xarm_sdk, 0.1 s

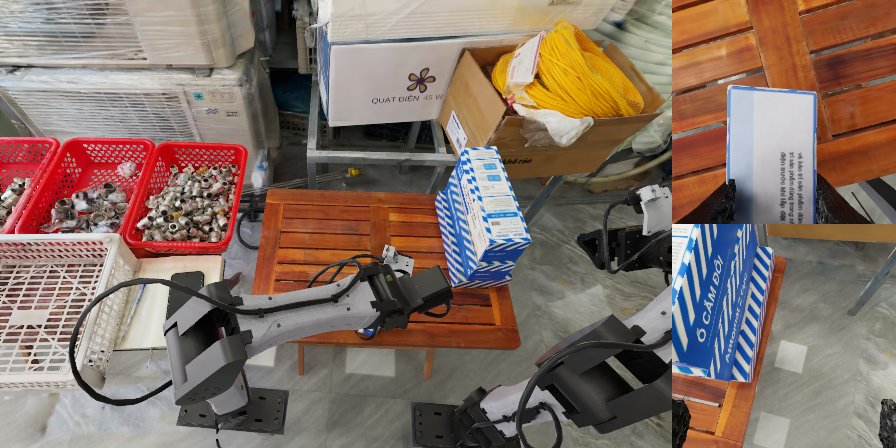R 299 -431 283, 63 18 -75, 25 -97 -2, 93. L 207 -46 132, 44 -4 -90, -22 -97 -7, 33. Camera -81 39 867, 53 2 -85, 8 -100 2
right.set_servo_cartesian([298.8, -430.6, 282.6, -178.6, -41.0, 13.5])
right.set_gripper_position(839)
left.set_servo_cartesian([207.3, -46.1, 131.5, -175.7, -25.6, -14.6])
left.set_gripper_position(298)

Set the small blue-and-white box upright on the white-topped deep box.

right.set_servo_cartesian([298.9, -430.4, 282.8, -178.6, -41.1, 13.5])
right.set_gripper_position(847)
left.set_servo_cartesian([228.5, -69.6, 213.8, -200.9, -29.3, -3.3])
left.set_gripper_position(204)
